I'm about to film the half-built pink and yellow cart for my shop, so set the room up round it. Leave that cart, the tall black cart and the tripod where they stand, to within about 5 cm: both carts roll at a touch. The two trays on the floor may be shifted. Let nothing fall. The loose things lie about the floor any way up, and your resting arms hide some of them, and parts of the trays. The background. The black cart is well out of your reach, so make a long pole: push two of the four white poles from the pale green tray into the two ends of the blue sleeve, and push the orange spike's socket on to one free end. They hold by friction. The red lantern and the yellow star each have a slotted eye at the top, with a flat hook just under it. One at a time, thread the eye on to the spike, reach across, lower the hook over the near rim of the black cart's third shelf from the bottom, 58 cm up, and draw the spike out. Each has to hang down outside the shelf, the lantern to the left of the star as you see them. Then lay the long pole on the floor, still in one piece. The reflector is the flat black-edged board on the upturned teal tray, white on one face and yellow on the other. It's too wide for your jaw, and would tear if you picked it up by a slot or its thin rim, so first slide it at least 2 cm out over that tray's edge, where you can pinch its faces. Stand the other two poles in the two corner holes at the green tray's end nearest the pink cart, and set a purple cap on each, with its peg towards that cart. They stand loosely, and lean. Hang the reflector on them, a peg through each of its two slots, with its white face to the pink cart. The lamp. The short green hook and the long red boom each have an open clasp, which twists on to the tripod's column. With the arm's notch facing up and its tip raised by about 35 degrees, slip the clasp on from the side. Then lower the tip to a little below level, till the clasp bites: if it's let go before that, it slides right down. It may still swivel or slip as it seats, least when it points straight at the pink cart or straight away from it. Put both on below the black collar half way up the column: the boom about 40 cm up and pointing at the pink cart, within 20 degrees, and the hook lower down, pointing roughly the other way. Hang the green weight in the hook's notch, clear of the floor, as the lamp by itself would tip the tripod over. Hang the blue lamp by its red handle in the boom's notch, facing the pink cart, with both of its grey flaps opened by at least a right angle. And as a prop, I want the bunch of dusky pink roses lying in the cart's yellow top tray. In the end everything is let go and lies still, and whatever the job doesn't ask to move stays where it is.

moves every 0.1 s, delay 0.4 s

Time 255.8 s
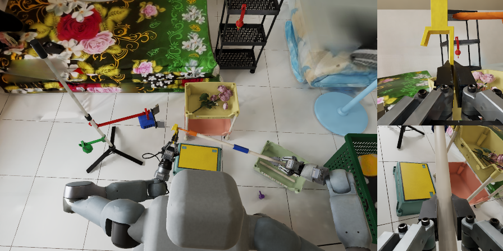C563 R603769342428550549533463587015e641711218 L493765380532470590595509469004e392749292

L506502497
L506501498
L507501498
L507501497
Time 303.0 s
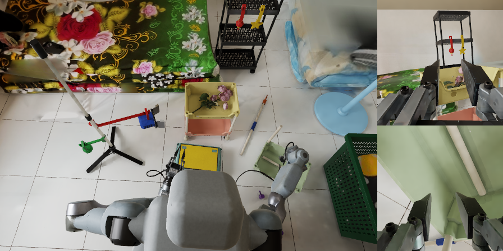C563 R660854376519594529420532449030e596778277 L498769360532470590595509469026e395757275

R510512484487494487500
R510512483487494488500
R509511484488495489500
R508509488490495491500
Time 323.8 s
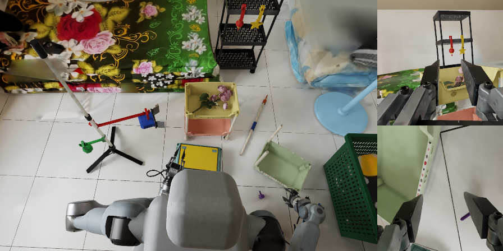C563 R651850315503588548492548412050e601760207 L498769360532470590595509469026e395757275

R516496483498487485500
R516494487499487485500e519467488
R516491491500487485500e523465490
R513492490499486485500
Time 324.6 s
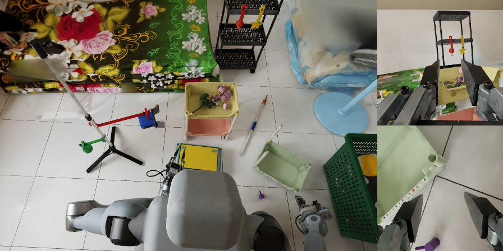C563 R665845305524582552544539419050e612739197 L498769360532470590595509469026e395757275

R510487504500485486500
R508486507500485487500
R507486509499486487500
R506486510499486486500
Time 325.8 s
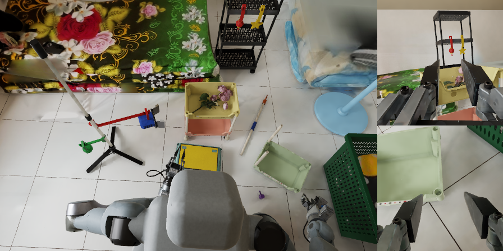C563 R674834309530571564583513446050e621726196 L498769360532470590595509469026e395757275

R502487514500489488500
R501484519500486485500
R498484520499486485500
R497485522499487486500
R495484523499487486500
R493486523499486485500
R492488522499486485500
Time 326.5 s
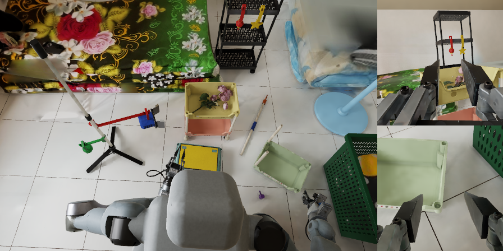C563 R675828316532564570593493464050e625722199 L498769360532470590595509469026e395757275

R490491520498487486500
R489492518498487486500
R486494517498487486500
R485497515497487486500
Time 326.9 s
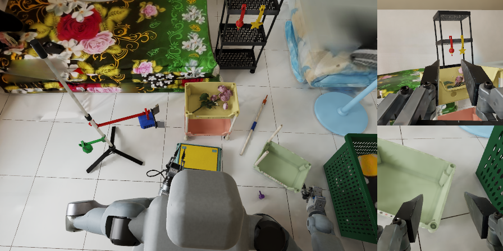C563 R674822325531559575594472482050e629719203 L498769360532470590595509469026e395757275

R483499515496487486500
R483500514496487486500
R481503511496487486500
R481505508496487486500
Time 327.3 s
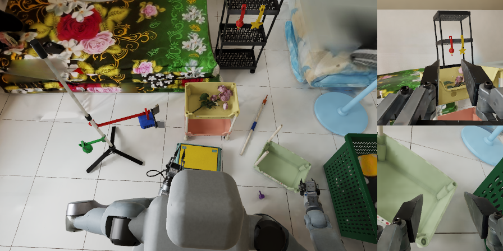C563 R671820331529556578589455499050e634716208 L498769360532470590595509469026e395757275

R480507505496486486500
R480507503495486486500
R479510500495487486500
R478511500496487487500
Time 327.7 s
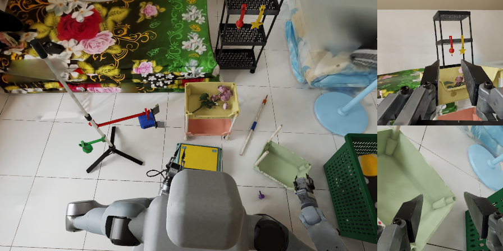C563 R665820336526554580576437517050e638713214 L498769360532470590595509469026e395757275

R478513497495486487500
R479512497495486487500
R479514494495486487500
R478516492495486487500
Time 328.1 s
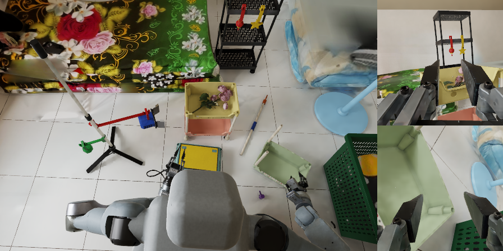C563 R657824336522554581557425535050e642711220 L498769360532470590595509469026e395757275

R479516492495486487500
R479516492495487487500
R480516490495487487500
R480515490496486487500
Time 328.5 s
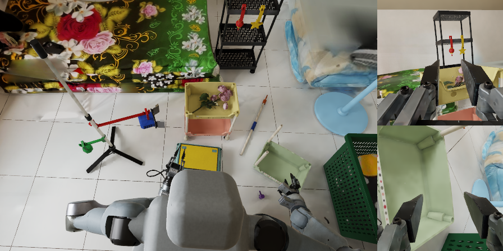C563 R650829334516557581533420550050e645709227 L498769360532470590595509469026e395757275

R481516490496486487500
R483517489495487486500
R484517488495487486500
R483517487495487487500
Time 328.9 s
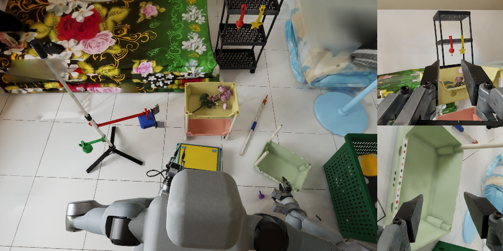C563 R642835331512560579506420559050e647710232 L498769360532470590595509469026e395757275

R485518486495488487500
R486518486496488487500
R486518486496488487500
R487518485495488486500
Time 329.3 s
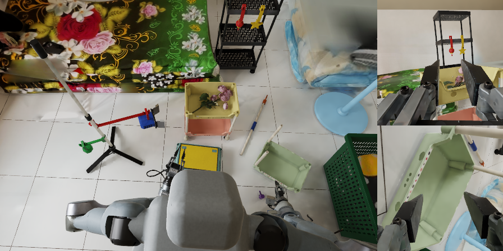C563 R636841326509563577477426563050e647713233 L498769360532470590595509469026e395757275

R488517487495488486500
R488517487495488487500e494513491
R490517487495488486500e493513489
R493516487494489486500
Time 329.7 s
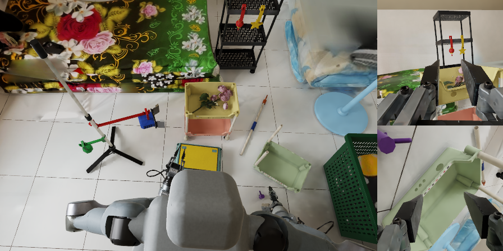C563 R630849320509567574448440561050e646718232 L498769360532470590595509469026e395757275

R494516488494489486500
R493515491495488486500e493513492
R494515491494488487500e492514489
R497513492494490488500
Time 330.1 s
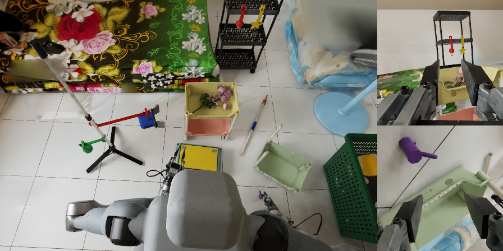C563 R627855314511571570427458554050e644722230 L498769360532470590595509469026e395757275

R499508495497494492500
R497508497497494493500
R498508498496493492500
R498507499496493492500e494509492
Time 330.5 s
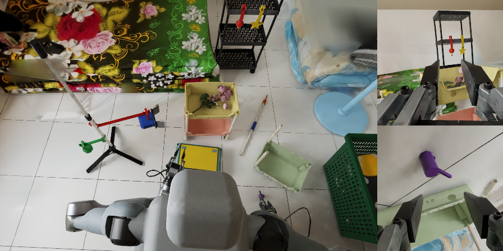C563 R625860311513574566414476544050e642726229 L498769360532470590595509469026e395757275

R497505500498495495500e493508489
R499505498498495494500
R500507498496493492500
R497507499495492492500
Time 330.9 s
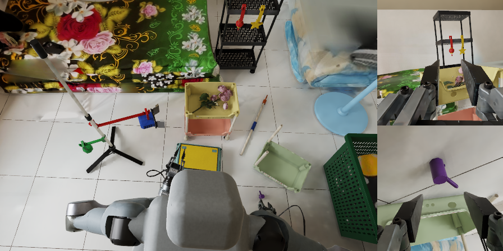C563 R624863310515576564407488536050e641728228 L498769360532470590595509469026e395757275

R497504502498496496500
R497501502
R498500502
R499500502
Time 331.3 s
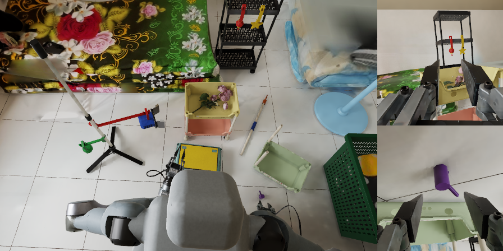C563 R624865309517577561404499528050e640730227 L498769360532470590595509469026e395757275

R499500502
R499500502
R498500501
R498500501
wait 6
R503510509499499500500
R506519516
R509520519
R508517515499501500500
R505510509
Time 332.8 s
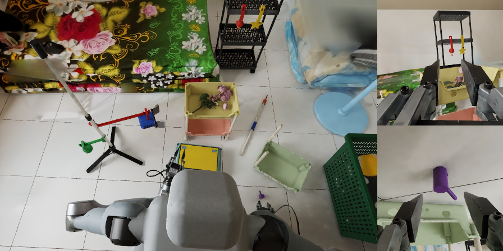C563 R623868311517578561404500527050e639733228 L498769360532470590595509469026e395757275

R504508508
R503509506
R503509505
R502507505
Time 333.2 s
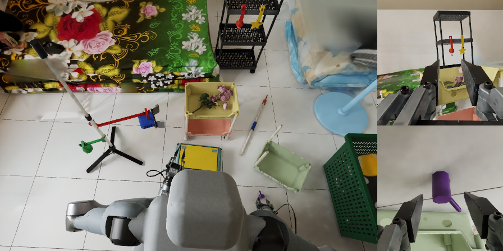C563 R626873317517578560404500527050e636739229 L498769360532470590595509469026e395757275

R502506504
R502506505
R502506504
R501506504
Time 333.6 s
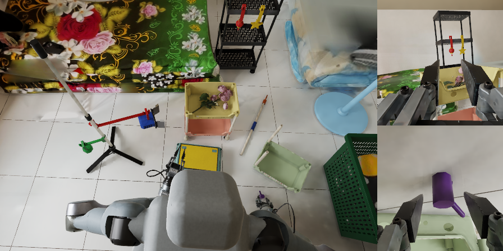C563 R626876319517578560404500528050e635742229 L498769360532470590595509469026e395757275

R501504501500499500460
R501501500500499500460
R501500499499500499461
R501500500499500500477
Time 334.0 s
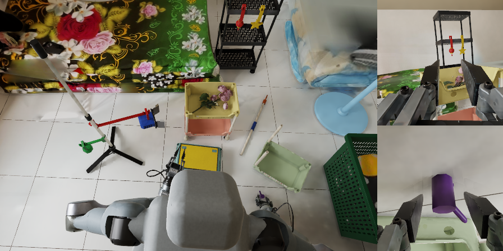C563 R627879320517578560404500527045e634744230 L498769360532470590595509469026e395757275

R500500500500500500477
R501500500500500500477
hold
hold
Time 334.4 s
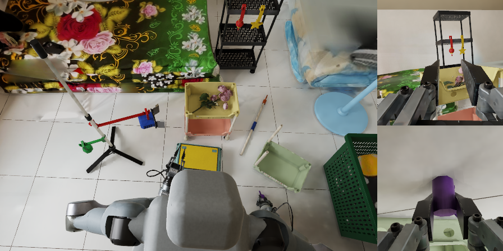C563 R627879321517579560404500527024e633745230 L498769360532470590595509469026e395757275

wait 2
R501481499
R500462499
R499452504
R496452507501498501490
R498453512502497500490
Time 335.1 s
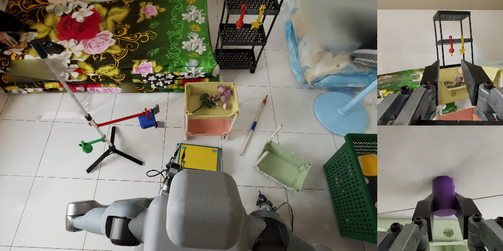C563 R628874320518579559404501528024e637739231 L498769360532470590595509469026e395757275

R500454514503497500490
R500455516503497501490
R501455516502496500490
R501455517502496500490
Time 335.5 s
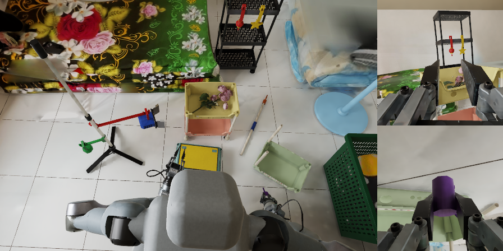C563 R629856324516577561403500526024e644724235 L498769360532470590595509469026e395757275

R501456516502496500490
R500457516502496500490
R499457515502496500490
R499458514502496500490
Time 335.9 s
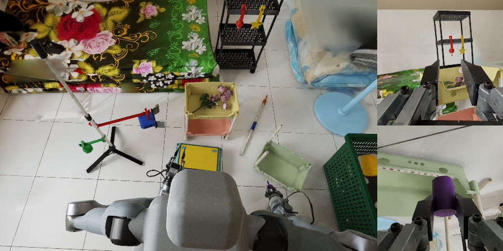C563 R630840330515575564403499523024e649707246 L498769360532470590595509469026e395757275

R500458513501496500490
R501456516502496500490e487453512
R502455517502496500490e488457496
R504455518503497500490
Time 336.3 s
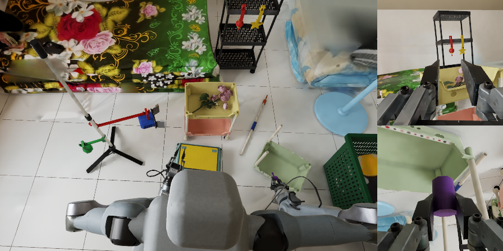C563 R632822337512573567402499519024e650685263 L498769360532470590595509469026e395757275

R505454521504496499490
R504456521503496500490e486466486
R505457522503497500490e487470477
R506455526505497500490
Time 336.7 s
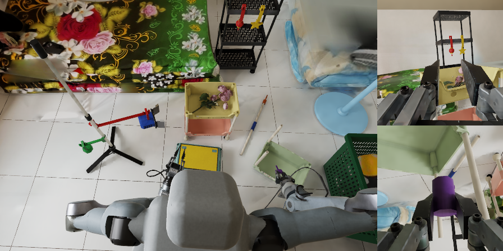C563 R633805344508571570401498514024e645667269 L498769360532470590595509469026e395757275

R506457526505496499490
R508461528504495499490e491484482
R509463531505495499490e495491480
R511467535506495499490
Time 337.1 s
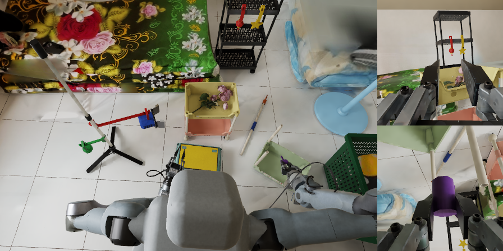C563 R634788352504568573400497509024e639655264 L498769360532470590595509469026e395757275

R510475534505495500490
R509482528505496500490
R509492530505496500490
R508500533505495500490
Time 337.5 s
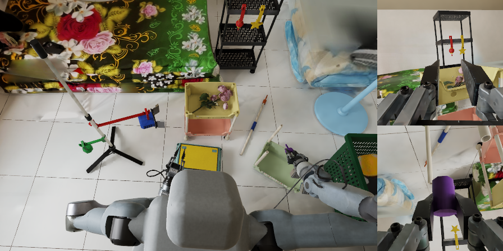C563 R637774363499564577400497501024e637650259 L498769360532470590595509469026e395757275

R509502529504495499490
R509507528504496499490
R509512531504495500490
R508514527504496500490
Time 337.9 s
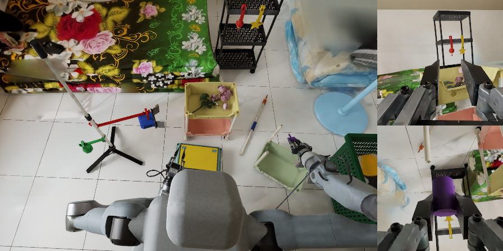C563 R640770376494558581400497495024e640655259 L498769360532470590595509469026e395757275

R511513528504496500490
R508513527504496500490
R511512525504497500490
R506507516e507538492
